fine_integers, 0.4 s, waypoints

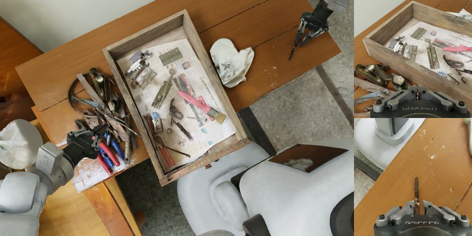R 346 -365 25, -20 28 -94, 81 59 0, 15. L 369 325 146, 36 -61 -71, -86 -51 0, 4. Camera 179 198 906, 15 -8 -99, -47 -88 0
34609,-36533,2505,-12835,-25106,-2300,1478,36950,32455,14641,22567,-12939,9309,367

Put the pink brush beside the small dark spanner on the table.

34588,-35568,6119,-12159,-25509,-2071,2910,36952,32453,14640,22582,-12933,9301,396
